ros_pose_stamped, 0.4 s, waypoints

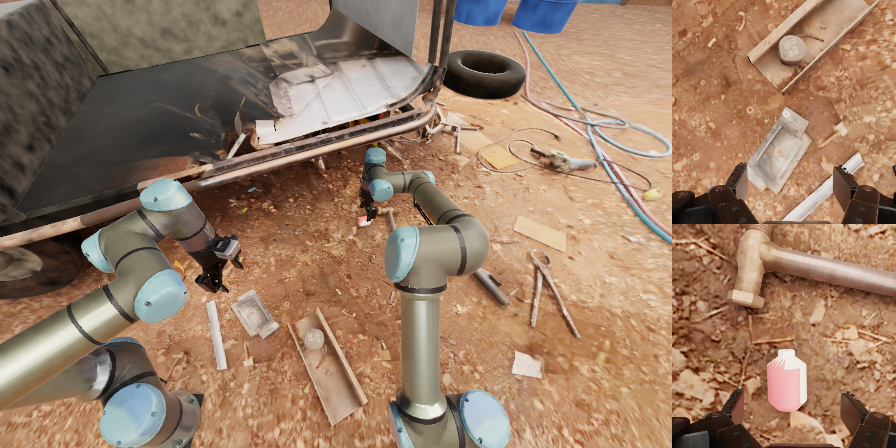R 746 -187 74, 0 0 -100, -96 -27 0, 80. L 301 231 292, -5 -18 -98, -97 26 0, 71. Camera -60 -39 972, 64 -2 -77, 1 -100 3
right_pose: {position: {x: 0.7463, y: -0.1873, z: 0.0739}, orientation: {x: -0.796, y: 0.605, z: 0.001, w: 0.000}}
right_gripper: {position: 0.0799}
left_pose: {position: {x: 0.3010, y: 0.2307, z: 0.2920}, orientation: {x: 0.605, y: -0.790, z: 0.058, w: 0.075}}
left_gripper: {position: 0.0709}

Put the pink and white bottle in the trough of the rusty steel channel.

right_pose: {position: {x: 0.7490, y: -0.1947, z: 0.0201}, orientation: {x: -0.811, y: 0.585, z: 0.002, w: -0.001}}
right_gripper: {position: 0.0793}
left_pose: {position: {x: 0.3009, y: 0.2307, z: 0.2922}, orientation: {x: 0.605, y: -0.791, z: 0.058, w: 0.075}}
left_gripper: {position: 0.0705}
